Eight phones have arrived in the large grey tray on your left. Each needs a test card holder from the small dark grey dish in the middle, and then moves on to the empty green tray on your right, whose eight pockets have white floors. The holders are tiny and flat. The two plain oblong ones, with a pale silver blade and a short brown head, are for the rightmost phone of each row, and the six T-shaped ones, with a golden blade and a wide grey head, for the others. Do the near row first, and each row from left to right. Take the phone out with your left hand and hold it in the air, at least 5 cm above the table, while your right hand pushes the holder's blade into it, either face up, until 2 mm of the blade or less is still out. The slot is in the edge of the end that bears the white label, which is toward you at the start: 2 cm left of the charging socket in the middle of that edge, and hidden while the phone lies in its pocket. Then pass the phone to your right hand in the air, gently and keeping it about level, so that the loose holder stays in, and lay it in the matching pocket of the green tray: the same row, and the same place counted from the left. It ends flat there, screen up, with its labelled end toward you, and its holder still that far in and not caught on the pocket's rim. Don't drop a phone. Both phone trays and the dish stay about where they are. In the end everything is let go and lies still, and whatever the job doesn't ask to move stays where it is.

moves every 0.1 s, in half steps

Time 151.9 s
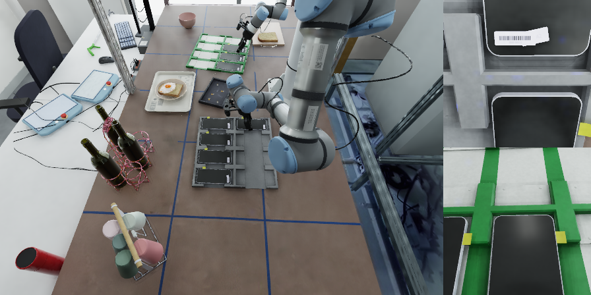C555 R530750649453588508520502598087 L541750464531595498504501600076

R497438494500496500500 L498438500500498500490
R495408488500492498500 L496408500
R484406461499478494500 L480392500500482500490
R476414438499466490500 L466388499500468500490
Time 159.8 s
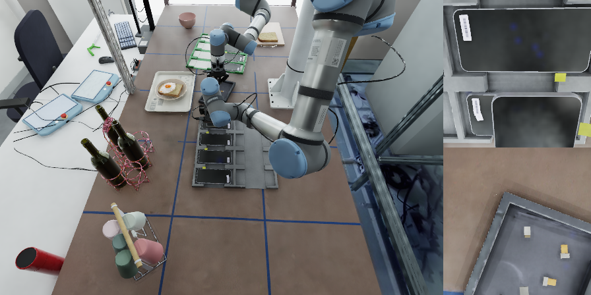C555 R496735527500600500400500498007 L491732465503594535400501505076

R516452310500512500500
R513460338500510500500
R509466365500508500500
R507476399500506500500
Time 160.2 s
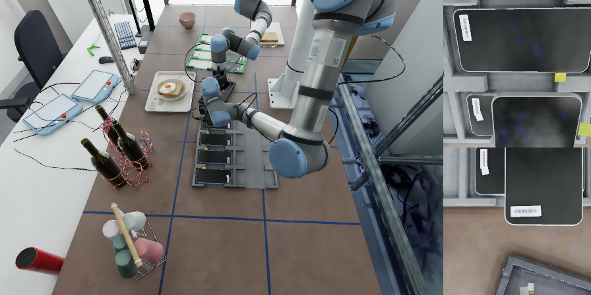C555 R497730507500600500400500502007 L491732465503594535400501505076

R503484425
R501490448
R501494464
R499496472
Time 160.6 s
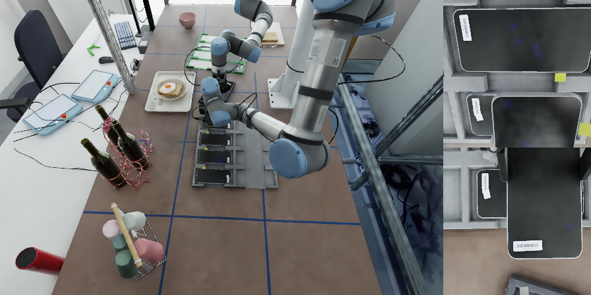C555 R498729499500600500400500504007 L491732465503594535400501505076

R498496478
R499498484
R499498490
R499498494
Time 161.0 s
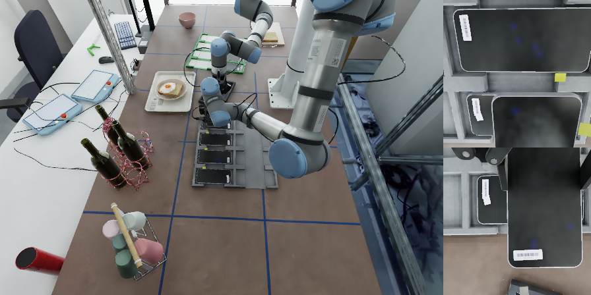C555 R498729497500600500400500504007 L491732465503594535400501505076

R498498496
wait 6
R498500498
R497502494
R497502490
R497502488
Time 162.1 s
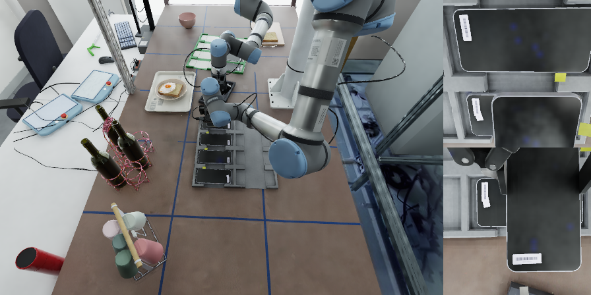C555 R497729496500600500400500504007 L491732465503594535400501505076

R499500490
R499500492
R500500496
hold
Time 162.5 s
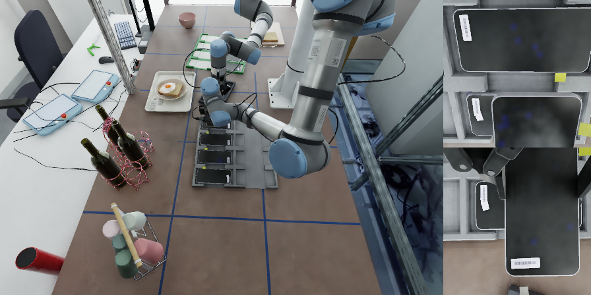C555 R497729495500600500400500504007 L491732465503594535400501505076

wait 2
R502502502502504500500
R505500506502510500500
R505500506502512498500
R507500505502514498500
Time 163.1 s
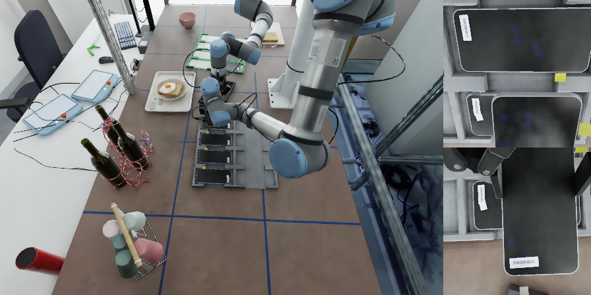C555 R497729496500600501400500507007 L491732465503594535400501505076

R506500499502510498500
R505500493500508498500
R505500491
R505500493
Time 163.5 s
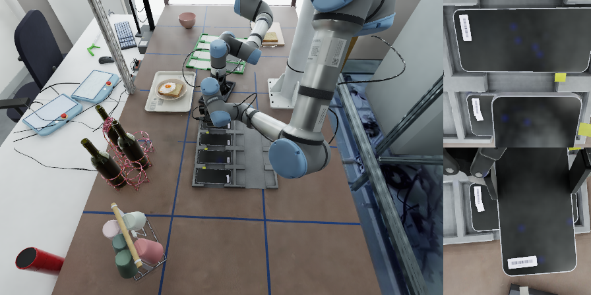C555 R497729496500600501401500511007 L491732465503594535400501505076

R506502495
R504500496
R504500498
R504500498
R504500498
hold
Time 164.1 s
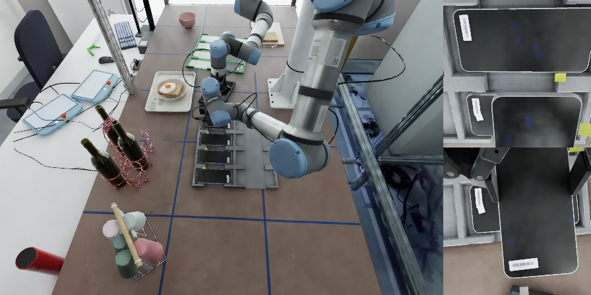C555 R497729495501600501401500511007 L491732465503594535400501505076

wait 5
R500500498
R500500496
R499500492
R499500490
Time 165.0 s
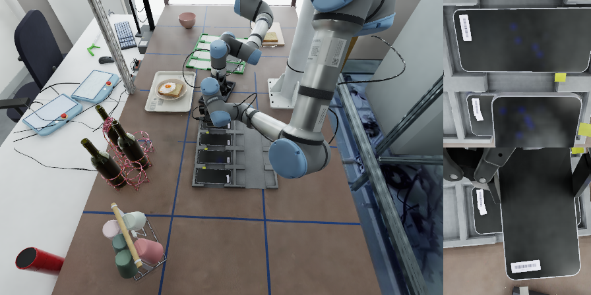C555 R498729495501600501401501511007 L491732465503594535400501505076

R499500488
R499502488
R497502488
R497500488
